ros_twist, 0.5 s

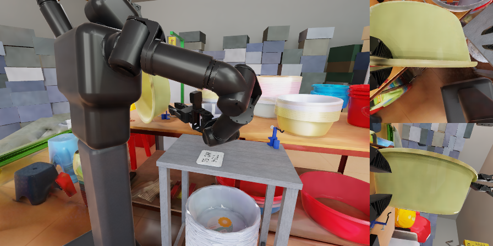R 331 -17 182, 4 99 16, 98 -7 20, 33. L 295 222 415, 4 1 -100, -97 23 -3, 11. Camera -275 -706 360, 68 68 -28, 71 -71 0

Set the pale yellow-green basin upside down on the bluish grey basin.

right_twist: {linear: {x: -0.027, y: 0.003, z: 0.002}, angular: {x: 0.09, y: 0.07, z: 0.00}}
right_gripper: {position: 0.033}
left_twist: {linear: {x: -0.002, y: -0.011, z: 0.004}, angular: {x: -0.03, y: -0.03, z: 0.12}}
left_gripper: {position: 0.000}
